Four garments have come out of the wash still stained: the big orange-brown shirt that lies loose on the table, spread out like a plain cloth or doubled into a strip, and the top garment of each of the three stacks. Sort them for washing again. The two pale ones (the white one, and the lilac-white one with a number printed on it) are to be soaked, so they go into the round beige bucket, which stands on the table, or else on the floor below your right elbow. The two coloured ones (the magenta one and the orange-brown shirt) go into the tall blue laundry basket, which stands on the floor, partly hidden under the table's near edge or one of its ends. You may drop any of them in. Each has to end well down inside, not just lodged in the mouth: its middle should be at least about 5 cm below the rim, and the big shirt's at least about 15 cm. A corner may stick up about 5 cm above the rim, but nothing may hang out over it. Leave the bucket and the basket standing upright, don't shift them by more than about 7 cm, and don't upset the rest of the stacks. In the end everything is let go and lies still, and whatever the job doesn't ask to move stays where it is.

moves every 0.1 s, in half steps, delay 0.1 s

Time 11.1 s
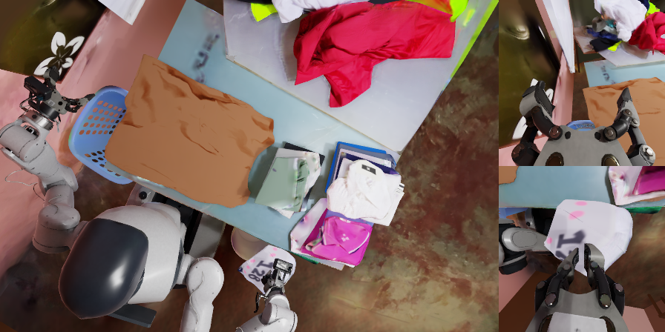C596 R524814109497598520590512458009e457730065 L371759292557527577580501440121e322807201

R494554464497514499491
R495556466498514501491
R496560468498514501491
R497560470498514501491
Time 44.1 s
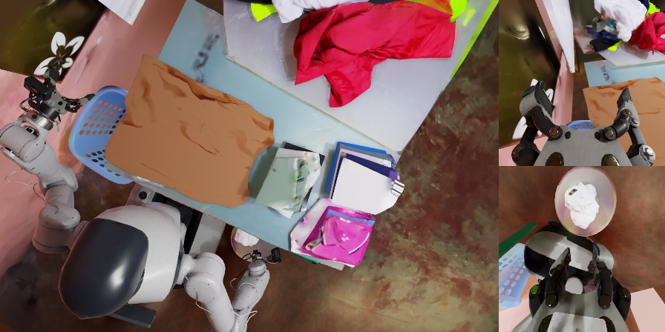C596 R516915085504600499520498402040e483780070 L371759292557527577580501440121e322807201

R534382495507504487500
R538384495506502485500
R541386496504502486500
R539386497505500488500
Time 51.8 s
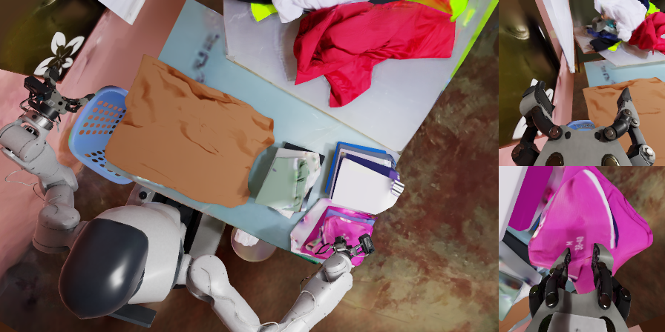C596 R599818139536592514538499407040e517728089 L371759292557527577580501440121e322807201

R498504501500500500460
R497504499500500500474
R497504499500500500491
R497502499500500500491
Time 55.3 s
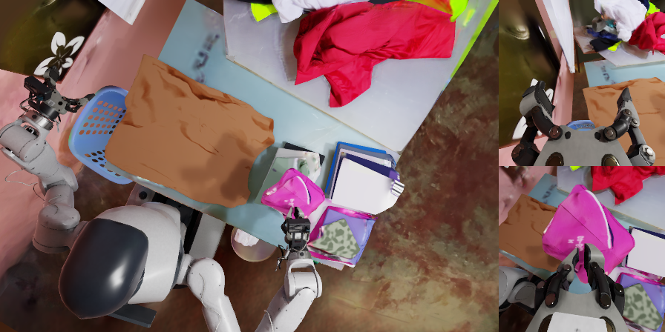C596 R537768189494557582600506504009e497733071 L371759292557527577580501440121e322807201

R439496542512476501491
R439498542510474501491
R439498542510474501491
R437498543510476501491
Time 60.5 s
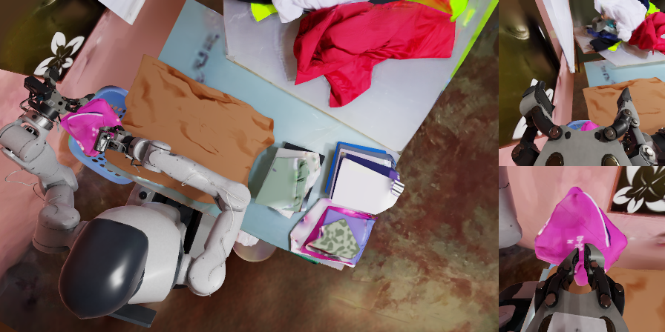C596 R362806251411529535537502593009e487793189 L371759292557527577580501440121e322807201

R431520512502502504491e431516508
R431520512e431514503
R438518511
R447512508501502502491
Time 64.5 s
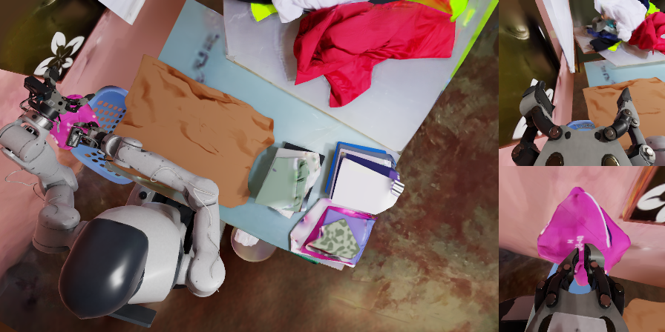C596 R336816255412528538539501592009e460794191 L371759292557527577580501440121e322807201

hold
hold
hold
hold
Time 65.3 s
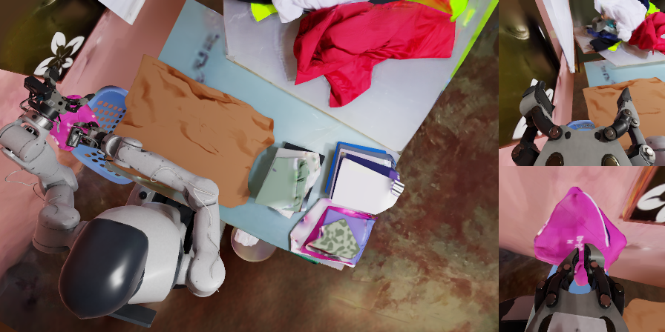C596 R336816255412528538539501592009e460794191 L371759292557527577580501440121e322807201

hold
hold
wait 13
R500500500500500500531
R498500501500500500531
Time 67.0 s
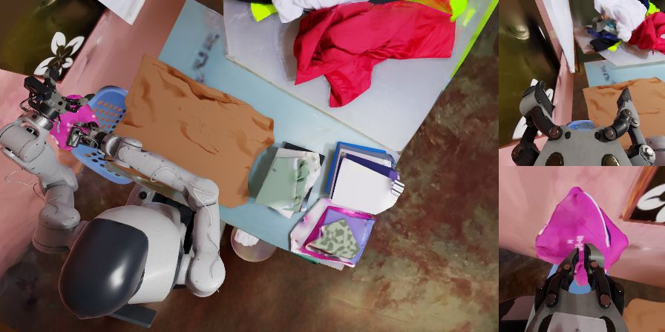C596 R335815255412527538539501592012e460794191 L371759292557527577580501440121e322807201

R500500500500500500525
R500502500500500500506
hold
hold
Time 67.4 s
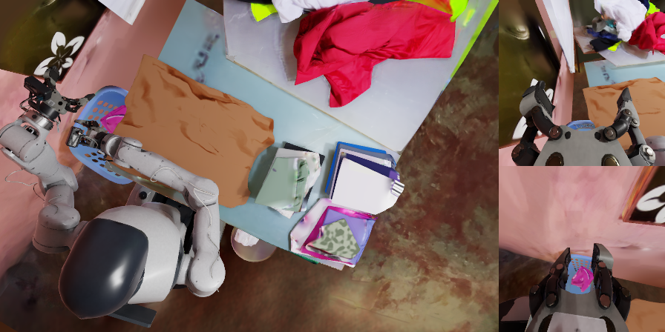C596 R335815255411527538539501592039e460794191 L371759292557527577580501440121e322807201

hold
hold
hold
hold
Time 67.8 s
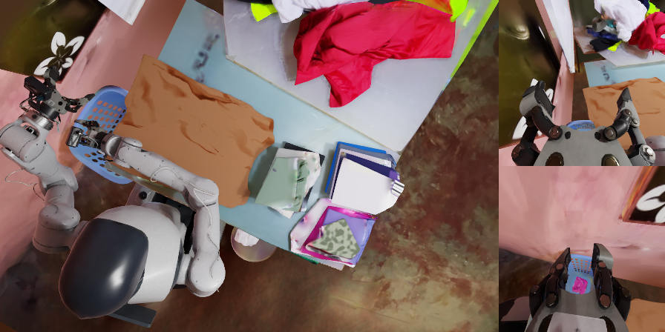C596 R335815256411527538540501592039e460794191 L371759292557527577580501440121e322807201

hold
R521496500499500498500
R543492499499502494500
R565486503498502492500 Le461484487
R573480504496502493500 Le451478486
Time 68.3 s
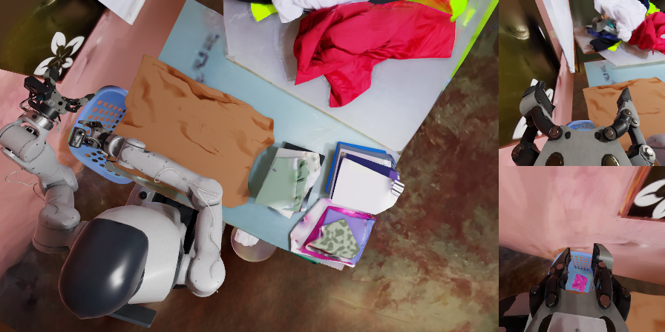C596 R341815255412530538540501592039e465794191 L371759292557527577580500440121e322807201

R575480505496504493500 L499508498
R576480502498504492500
R577480499498504492500 Le467482489
R575480500498506492500 Le459478488
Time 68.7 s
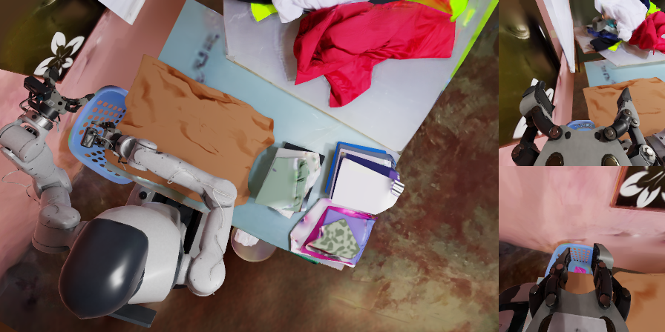C596 R355812254415536538541501591039e478793191 L371759292557527577580501441121e317805200

R574480498496506493506
R576480497496506493506
R577480499498508492500
R574480498498508492505e549496480 Le473484492
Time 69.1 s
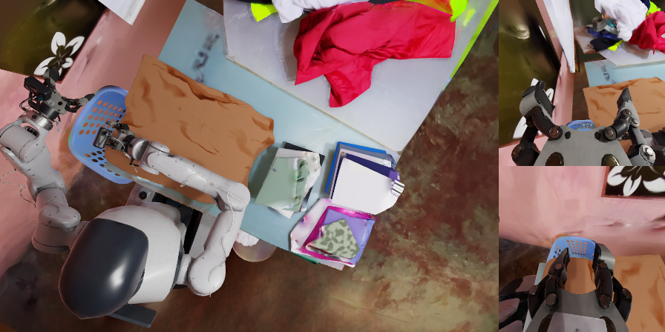C596 R370809253419542540545502589044e489792188 L371759292557527577580501441121e313803198

R574480494496506493500e547498477 Le473482492
R572480495496508493500
R573482492496508493500
R573478492496508493500
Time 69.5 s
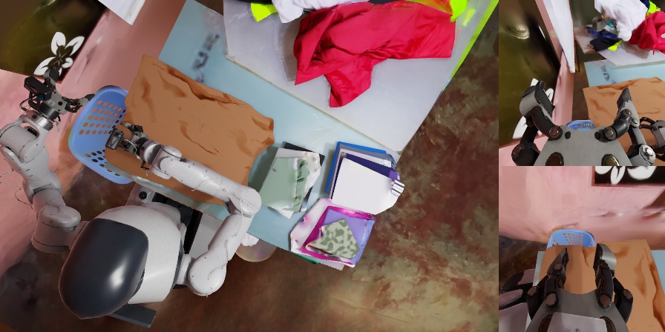C596 R384806252423548542549502587049e499791184 L371759292557528577580501440121e311802198

R575478496498510492500
R574478494498510492507 L507504505500502500500
R575480491496510493507 L515508508498504501500e486486503
R573480492497510495505 L518514508496504502500e488486507
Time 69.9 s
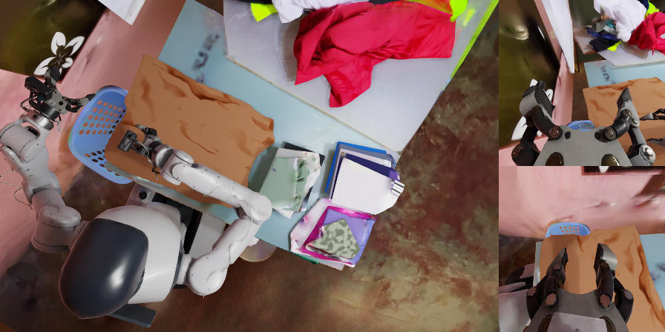C596 R398802250429553545554501584053e508787179 L372760293558527577580501440121e310801198

R574480494497510495505 L534524513494508506500
R576480493497512495500 L552534517492514507500
R576478493497512495500e535490463 L559536520492516507500
R574480489497512495500e532492462 L559538520490516507489
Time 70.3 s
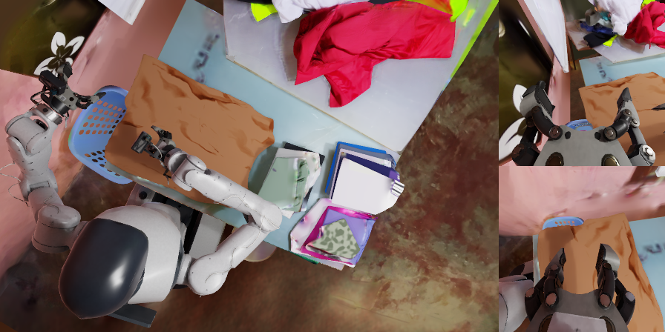C596 R413799248434557549560501580059e516784173 L380765295562533571575501434121e309798202

R571480489497512495500 L559538520490514507489
R571482489497512495500 L558536519491514509492
R574482489497512495507 L558538519491514509489
R575480491495512496507 L557540517491514509490
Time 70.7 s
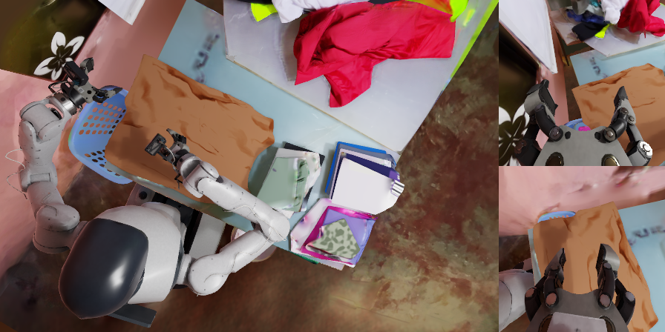C596 R427796245440561552566501575060e523782165 L392773299567541562568500426108e311795210

R575480491495514496505 L557540517491514509494
R574478489498514496505 L559542516491514509490
R573478488498514496500 L558542514491512509490
R574480489498514496500 L557542512491512509494
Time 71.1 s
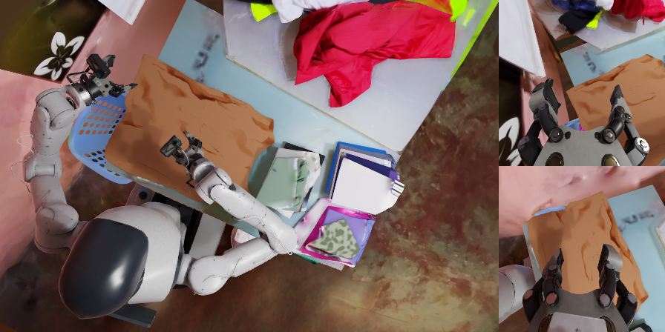C596 R441792243447564555573502569068e529777157 L404782302569549552560500420095e317793218

R574482489498514496500 L557542512492512511490
R575482487498514496500 L557544512492512511490
R574482485498514496500e517486448 L556546511491512509494
R574482485499516498507e513486445 L555548509492512511490
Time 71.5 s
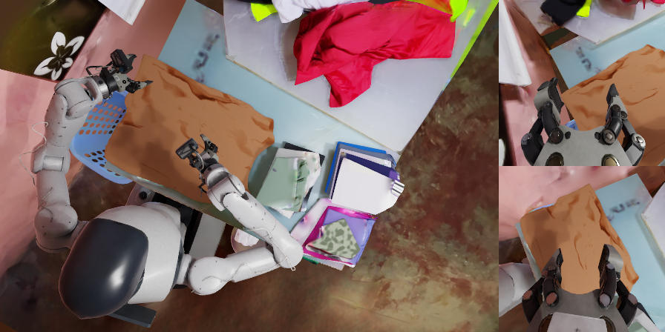C596 R456789241453566559579501561070e533773147 L415792304570558543553499415084e326793224

R571484484497516499507 L554548507492512511490
R574484485499516498505 L553546505492510511494
R574484485499516498500 L552548504492510514489
R573486483499516498500 L554550503492510514490e543480529
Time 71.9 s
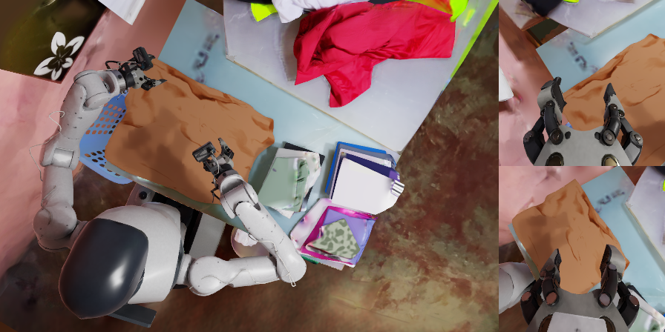C596 R470785238460567563585501552077e536768136 L425802305567566534546498411073e335791229

R573484483500516500500 L554548503493510513494e542478527
R573484483500518500500 L550550500494510515494
R575486482499518498500 L551550497492508515494
R575486482500518500500 L549552498492508515500
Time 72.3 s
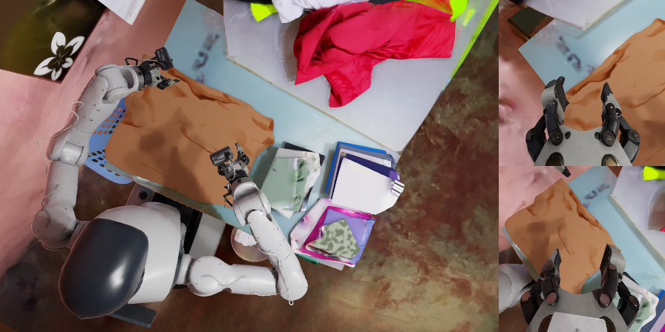C596 R484782235467567567590501543077e536761124 L436813305562574526540498408062e344788234

R575484482502518499500 L548552497494508515500
R576486481502518499500 L547554495494506515500
R575486482502518499500 L548552492494506515500
R576486481500518500500 L544554492496504514500
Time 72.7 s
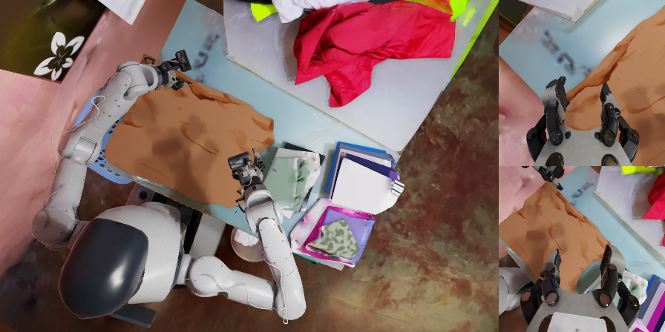C596 R498779232475566571595501532077e535753112 L445824304555581519535498407060e356785236

R575486480500518500500 L542556493498504513500
R575486480503520501500 L538560491498504513500
R573486479504518500500e475454454 L530550493499502510500
R574484478504518498500 L520544496498502505500
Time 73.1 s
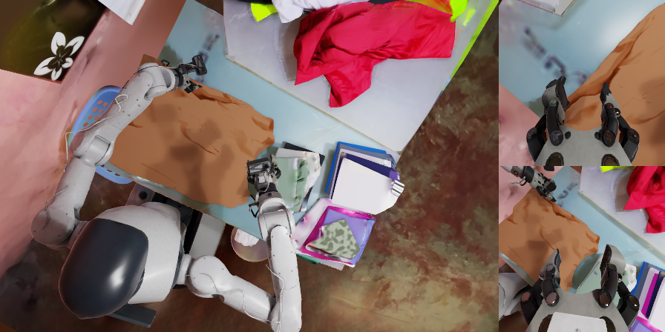C596 R513776228484564575598501520077e531745103 L454836302548586516533499406060e368782236

R574488478502520499500 L515540499498502505500
R566488480503518501500 L508532498
R557488483503514501500 L504520500
R547488486503512501500 L501516502
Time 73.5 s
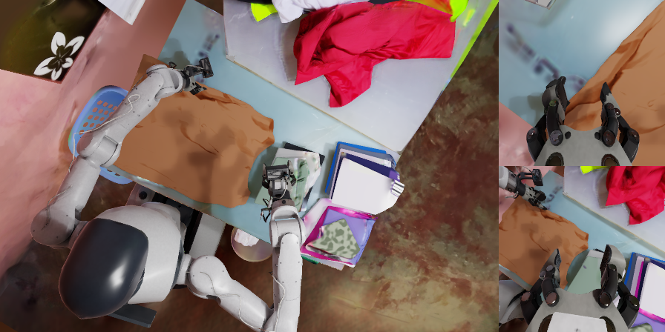C596 R526773225493562578600501508077e526739097 L456843302545588515532499405060e374781235

R537490489503510501500 L501514502
R525492491502506499500 L503508501
R519492494502504499500
R518494495503504501500
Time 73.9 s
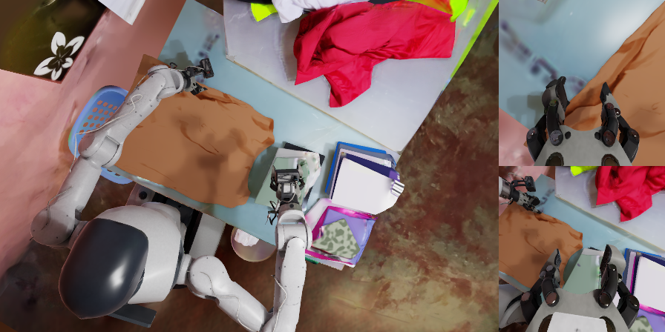C596 R533772223497561579600501503077e525737094 L456846302545588515532499405060e375781235

R518494495
R513494495500504500500
R513494495
R512494496503504501500
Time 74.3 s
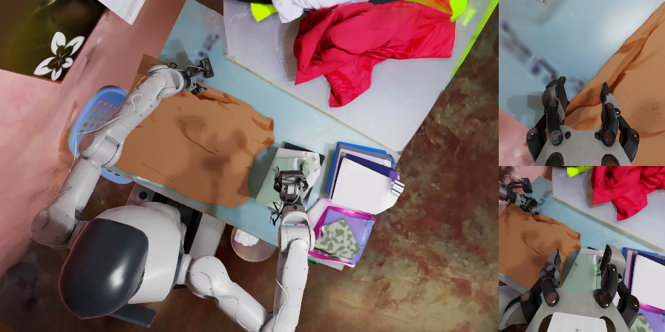C596 R536771222499561579600501501077e524737094 L457846302545588515532499405060e375781235

R514494497
R510496497
R504496498
hold
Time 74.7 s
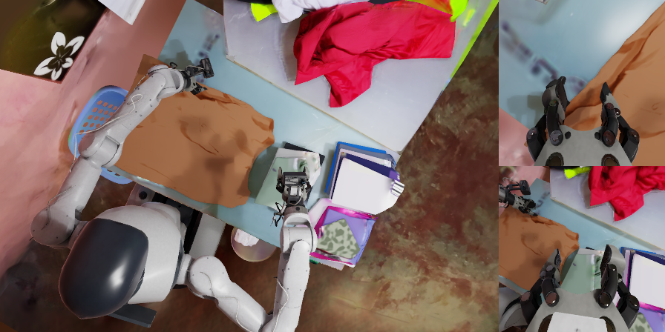C596 R538771221500560580600501499077e524737093 L457845302545588515532499405060e375780235

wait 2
L500506500
L500510500
L499510498
L499508498
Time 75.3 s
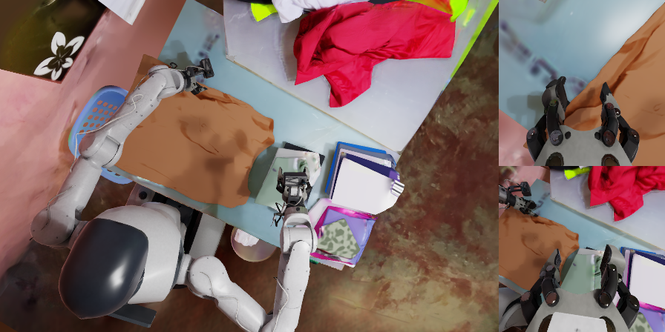C596 R538770221500560580600501499077e523736093 L457846302545588515532500405060e375780235

L499510498
L499514498
L499514498
L499514498
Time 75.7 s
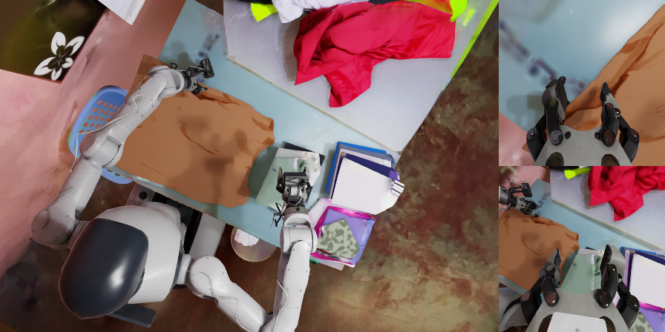C596 R538770221500560580600501499077e523736093 L457848302546588515532500405060e376781235

L499512498
L497512499
L499512498
L499512498
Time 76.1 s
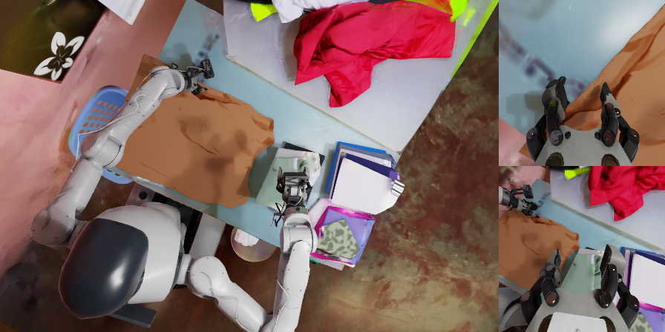C596 R538770221500560580600501499077e523736093 L457850302545588515532500405060e376781234

L499512498
L499512498
L500512500
L500510500
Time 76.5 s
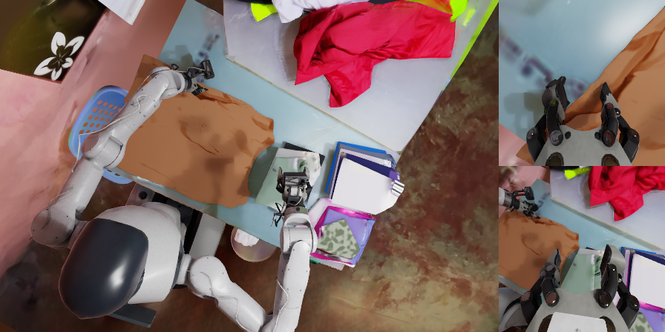C596 R538770221500560580600501499077e523736093 L457852302546588515532499405060e377780234

L497512499
L500500500
L500500500
hold
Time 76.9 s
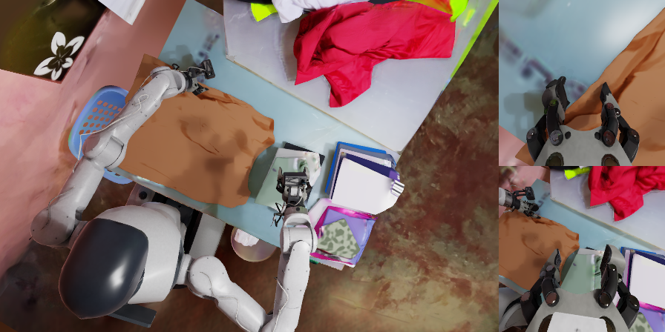C596 R538770221500560580600501499077e523736093 L457852302546588515532500405060e378780234

hold
hold
hold
L493502492500504500500
L488502486499506503500
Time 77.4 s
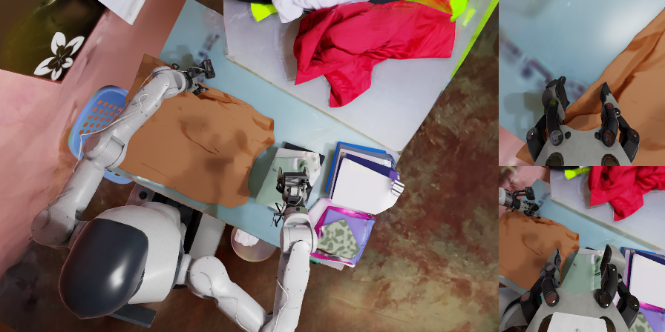C596 R538770221500560580600501499077e523737093 L457852302546588515531500405060e379779234

L481508481499514510495
L478510476499520514495
L472510474499524519493
L469508472498526522495
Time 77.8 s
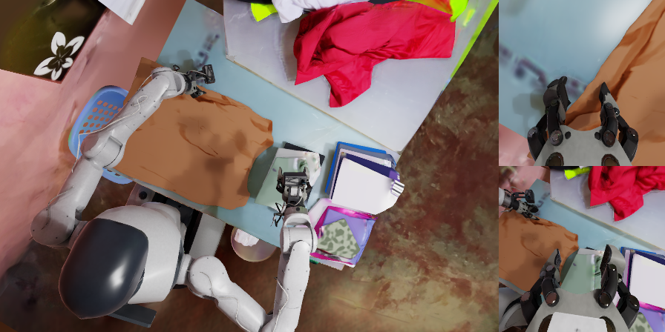C596 R538770221500560580600501499077e523737093 L455852298542590509520501402055e377780234

L466508475500528525493
L468510474502528524495
L471510475503528523492
L471510477505528522495
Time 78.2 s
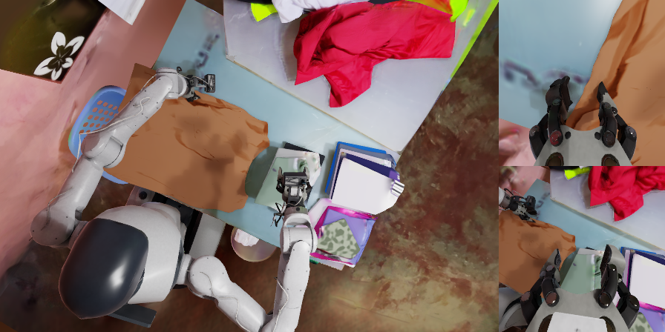C596 R538770221500560580600501499077e523737093 L450853292529596502499503400047e378778235

L477510487503516514500
L480510488503516514495
L476510486502520517495
L477510487504518516500
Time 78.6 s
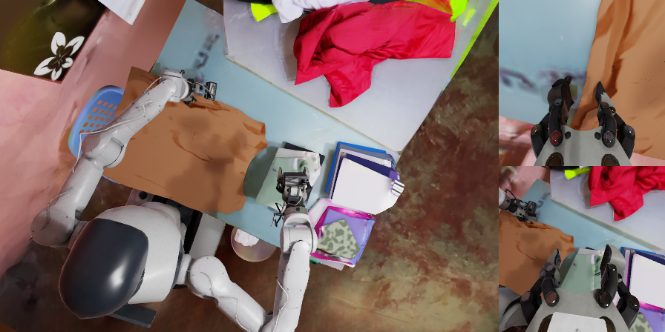C596 R538770221500560580600501499077e523737093 L447853289520598501483505401040e378778235

L481510490506518515495e497490506
L481512490507520517500e499486507
L478510494507520517500
L479508495506518515500
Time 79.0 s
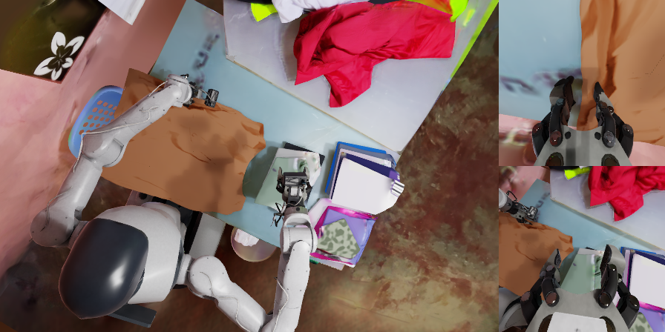C596 R538770221500560580600501499077e523737093 L445853287511599503469507405034e379776236

L481510494507520517500
L485510497504512512465
L487508498501502506465
L487508498499500503477e495490507
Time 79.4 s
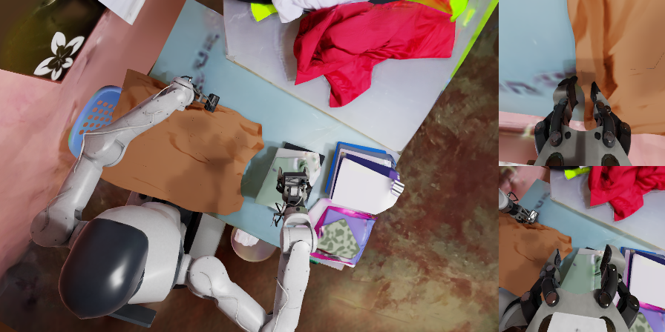C596 R538770221500560580600501499077e523737093 L444852286505600506459508409016e379775236

L492506498499500503491e495490507
L492504502501500502492
L494504501501500502492
L494504501
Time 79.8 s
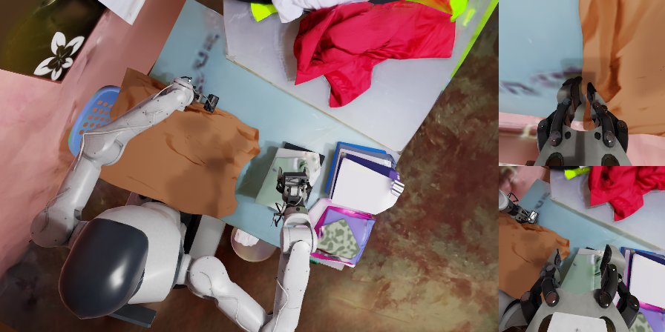C596 R538770221500560580600501499077e523737093 L443853286504600506459507409009e379774237

L494506501
L500500500
hold
hold
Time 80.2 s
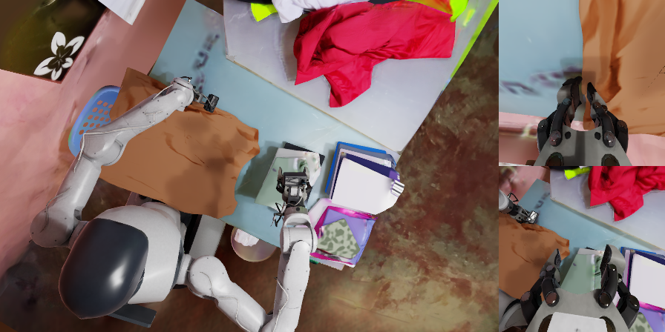C596 R538770221500560580600501499077e523737093 L443853286504600506459507409009e379774237

hold
hold
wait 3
L500478500501500497492
L499456498503500496492
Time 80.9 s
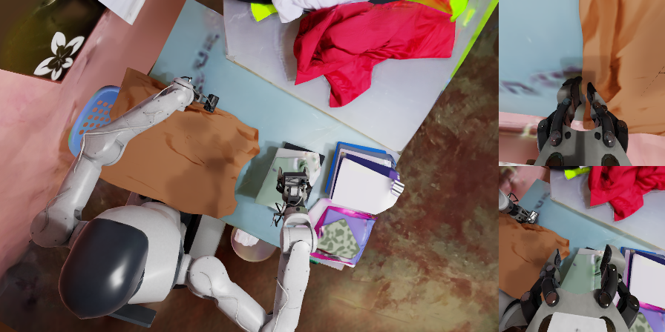C596 R538770221500560580600501499077e523737093 L443852286503600506459507409009e378773237

L501418502507500492492
L504386503511502487492e431454537
L506370503513504482492e427440537
L500372504516504484492
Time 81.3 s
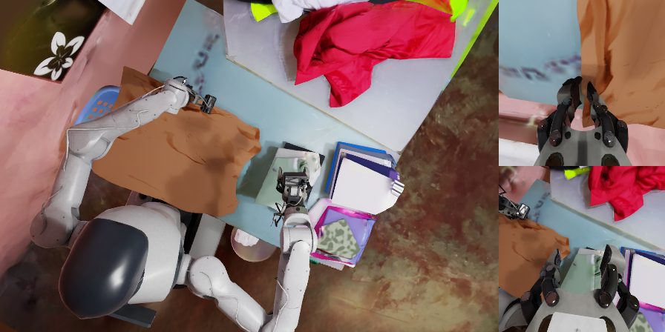C596 R538770221500560580600501499077e523737093 L443836285509599510460513409009e368769242

L497374504516504482492
L501372502514504479492
L499370503515504478492e441434514
L500370500515506478492e444428510
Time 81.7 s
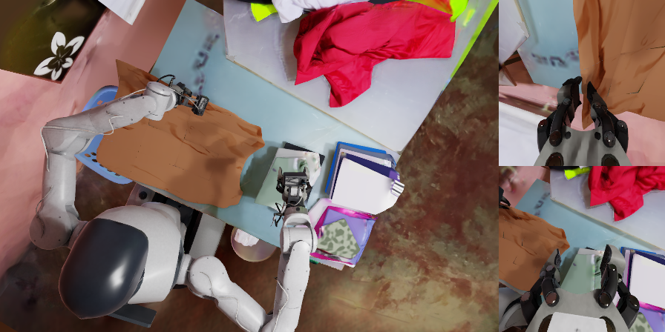C596 R538770221500560580600501499077e523737093 L442812285521596519460527412009e356760246

L495370503518506479492
L496370502518506479492
L497368499517508477492
L496368497516508475492e451440493
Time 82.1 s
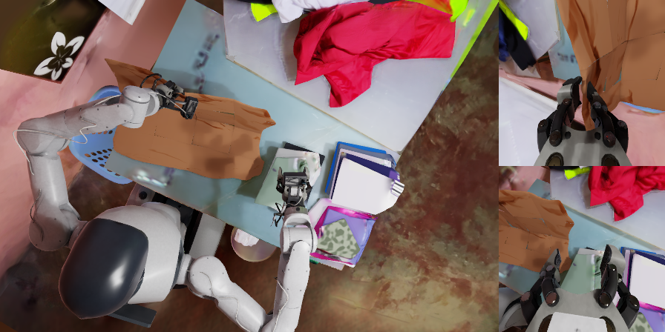C596 R538770221500560580600501499077e523737093 L441787285535589529461542418009e345748247

L491370496514510476492e449438489
L486370499516510480492
L486370496515510478492
L487368493516512475492
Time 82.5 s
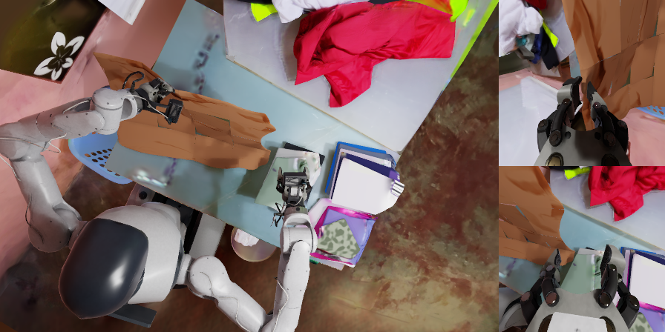C596 R538770221500560580600501499077e523737093 L439763285550580534462555426009e336739245

L481368494516514475492
L477370495514514476492
L471372493514512476492
L467372493514512476492
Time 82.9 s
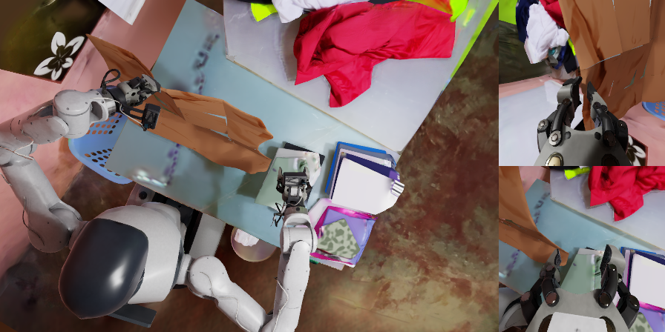C596 R538770221500560580600501499077e523737093 L435739283565568536465568436009e329735242

L456376494513514477492
L448380496510514476492
L437392498508512477492
L416404505511510483492e412382388
